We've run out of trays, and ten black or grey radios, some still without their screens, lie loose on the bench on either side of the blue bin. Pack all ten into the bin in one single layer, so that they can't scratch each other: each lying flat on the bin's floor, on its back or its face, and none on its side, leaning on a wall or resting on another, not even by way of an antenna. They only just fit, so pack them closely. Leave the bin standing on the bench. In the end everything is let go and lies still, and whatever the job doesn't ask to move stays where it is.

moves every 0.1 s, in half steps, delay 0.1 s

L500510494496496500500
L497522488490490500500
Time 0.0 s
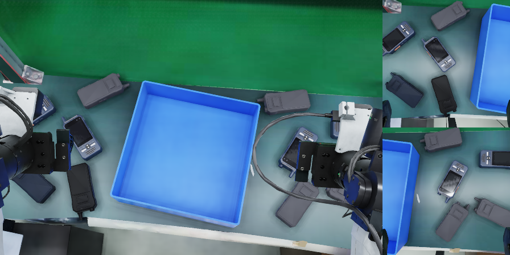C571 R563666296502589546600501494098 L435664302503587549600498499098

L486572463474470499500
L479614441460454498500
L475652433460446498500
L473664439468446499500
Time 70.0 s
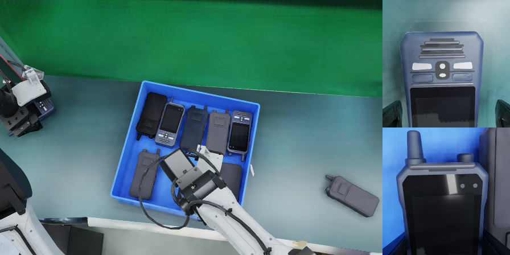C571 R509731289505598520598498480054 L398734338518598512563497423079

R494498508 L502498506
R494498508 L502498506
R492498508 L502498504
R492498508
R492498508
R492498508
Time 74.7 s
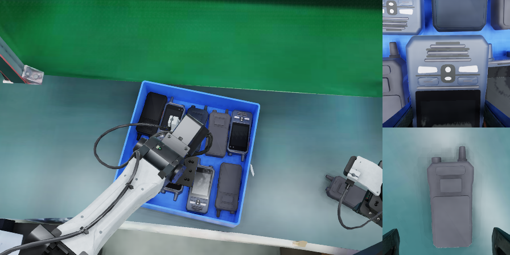C571 R599718286483598509552501585079 L493721302506598518597498478054

R482516497500494508500 L491490512506494504490
R484514497500496508500 L493490512506494504490
R482516497500496508500 L492490510506494504490
R482514497500496508500 L494492510506496504490
R482514497500496508500 L496492508506496502490
R482514497500496508500 L496492508
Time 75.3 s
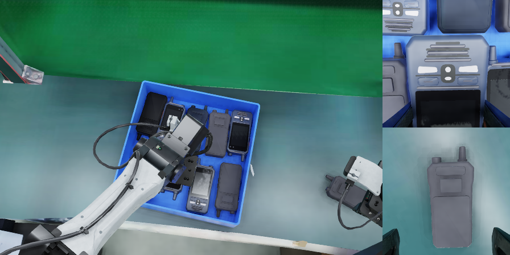C571 R599718286483598509552501585079 L492721302504598519598500479054

R482516497500496508500 L498492508
R482516497500496508500 L498492506
R482514495500496508500 L498492506
R482514495500496508500 L498492506
R482514495500496508500 L498492506
R482516495500496508500 L498492506
R482516495500496508500 L498492506
R484512499502496508500 L500492506
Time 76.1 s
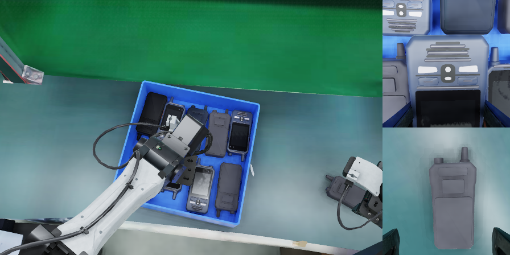C571 R599719286482598508552502586079 L492721303504598520598500480053

R486510499502496506500 L500492504
R486510501502496506500 L502492504
R486508501502496506500 L502492504
R486508499502498508500 L502492502
R486508501502496508500 L502492502
R486508501502498506500 L502492502
R488508501502498506500 L502492502
R486508499502498508500 L502492502
R486508499502498506500 L502492502
R486508501502498506500 L502492502
R486520503502498510500 L502496496
R484530505503498512500 L502500490
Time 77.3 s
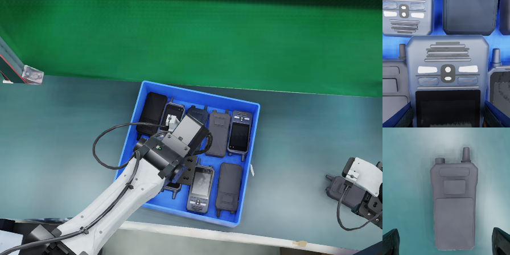C571 R599719286483598509551501586079 L492720303504598521598500480053

R488558509503498512500 L501520480
R491578512501498514500 L497542468
R486574507501498514500 L495554472
R480558501501498514500 L493556480494500504490
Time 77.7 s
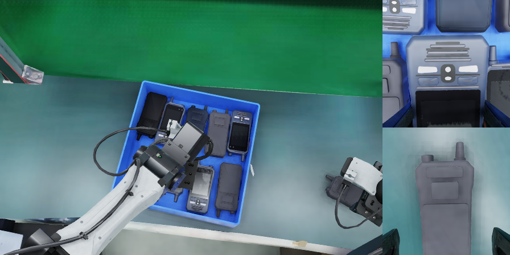C571 R601729288482598508551502586079 L493725300505597522598500480053

R478536499503498512500 L494542490
R480526499502498510500 L492538490494500504490
R480522499502498510500 L482536491494500504490
R480520499502498510500 L474534493494500504490
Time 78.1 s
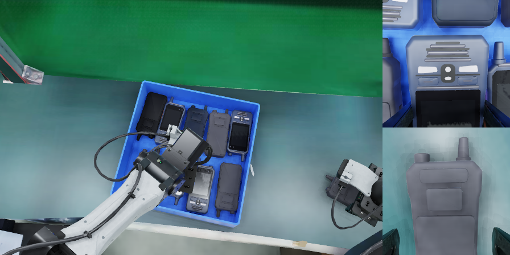C571 R600732288481598508551503586079 L493728300506597524598499480053

R480518499502498510500 L456530496492500506490
R480516499502498510500 L440522503494500504490
R486512501502498508500 L436510509494502502490
R494506500502498504500 L442500507496506500490
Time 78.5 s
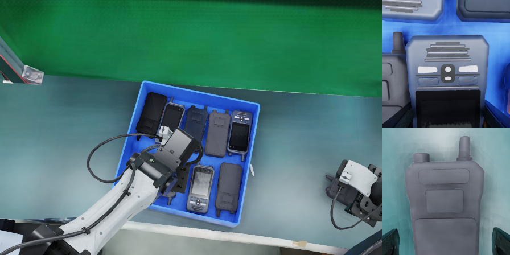C571 R600732288481598508551503586079 L487730301506597523598498482053

R494506502 L448498506494506502490
R492506502 L462498500494506502490
R494506502 L488502493494506502490
R492506500 L506506490496506502490
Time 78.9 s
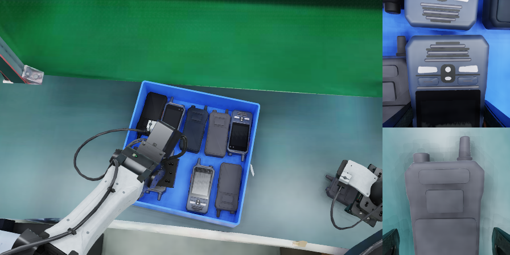C571 R600732288481598508551503586079 L482729303507597523598498481053

R492506500 L513514485496504504490
R492506500 L517522481496502506490
R492506500 L511522483496500506490
R492506502 L501522488494498506490
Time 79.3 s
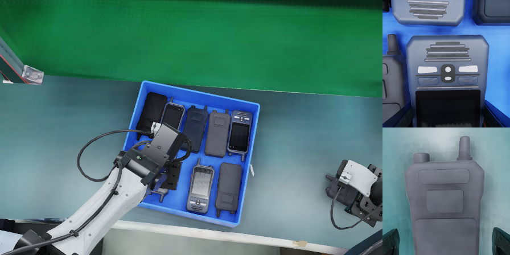C571 R600733288482598509551502586079 L485729302506597524598499479053

R492506500 L492522490494498506490
R492506500 L494522490492498504490
R492506500 L494522490492500504490
R492506500 L494522490492500504490
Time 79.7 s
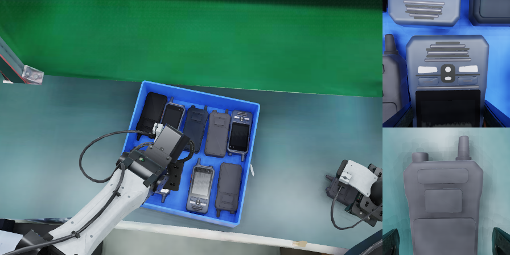C571 R600733288481598509551502586079 L485729302506597524598499480053

R492506500 L494522490492500504490
R492506500 L494522490492500504490
R492506500 L494522490492500504490
R492504498 L494522490492500504490
R494502498 L494522490492500504490
R498502500 L494520490494500504490
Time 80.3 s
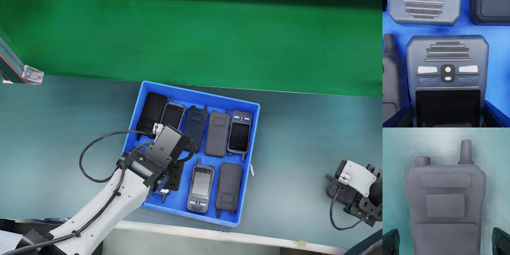C571 R599733288480598509550503586079 L485729302505597523598500480053

L496514492
L498508494
L498506498
L500506498
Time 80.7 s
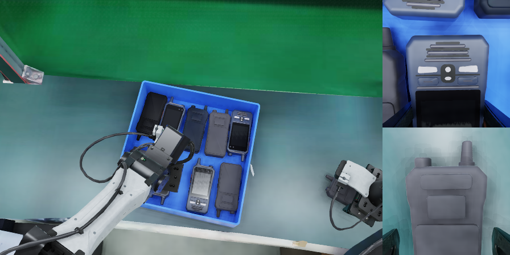C571 R599733288480597509550503586079 L484731301504598521598500480053

L500504498
L500504498
L500504498
L500504498
L500504498
L500504498
L500504498
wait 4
L500504500
L500508500
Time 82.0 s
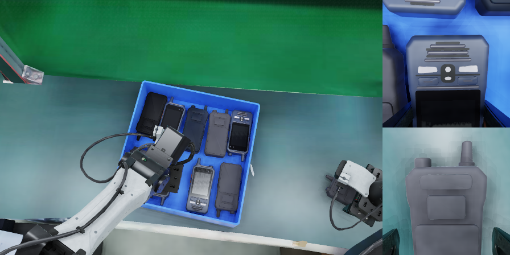C571 R599733288480597509550503586079 L484732301504598521598500480053

L500516500
L500520500
L498514498
L498514498
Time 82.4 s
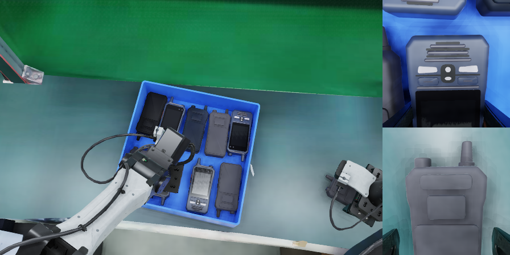C571 R599733288480597509550503586079 L484733301504598522598500480054

L498514498498500500514
L498514498498500500510
L498512496496500500506
L496508494
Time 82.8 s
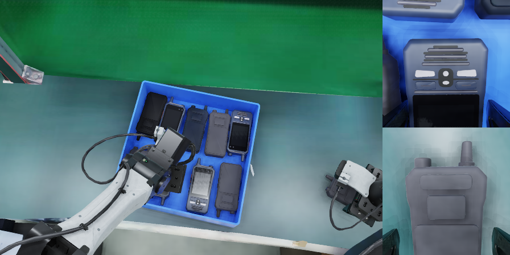C571 R599733288480597509550503586079 L485733301504597523598500480063

L496508494
L496506494
L496486494
L496466494
L498434498
L504406506
L529414511510500494460
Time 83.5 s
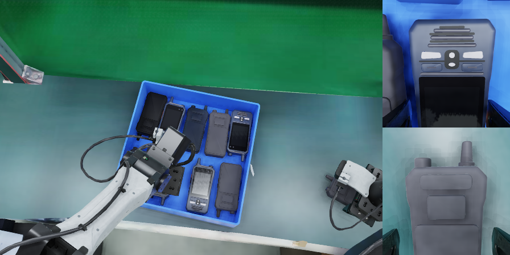C571 R599733288480597509550503586079 L483729298500599516598503480063

L550436508512500491460
L564464491506500494466
L569476483504498496484
L550492492502494496494
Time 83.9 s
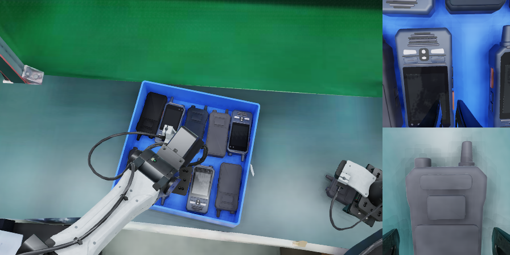C571 R599733288480597509550503586079 L494723296504598521597501477007

L526506499500494498500
L508542504500494500500
L504574506
L492584494496496504500
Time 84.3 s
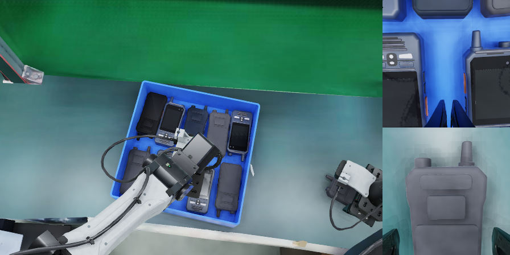C571 R599733288480597509550503586079 L497728298507597524598498479007

L485572487492498506500
L494536494
L496518496
R500500500500500500460 L496512496498500502520
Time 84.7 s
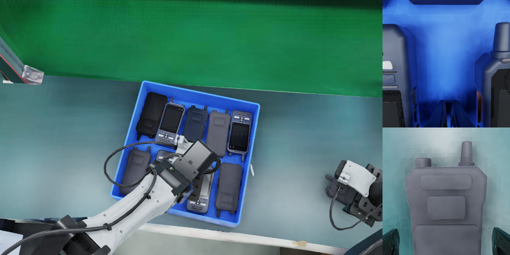C571 R599733288480597509550503586068 L496736297505598522598500480012

R500500500500500500460 L498512496498500502520
R500500500500500500480 L494512494496498504540
R500500498498500500485 L500512494494498500535
R500488498500500500484 L502514492494500498525
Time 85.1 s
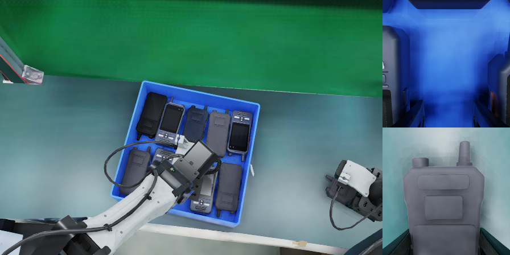C571 R599733288480597509550502586054 L496735298503597525598502481052

R500474500500500500484 L499516486492502500514
R498422500 L499518484490506500512
R498370504502502498490 L499518482490508500512
R477332523510514490490 L499518482490510502490
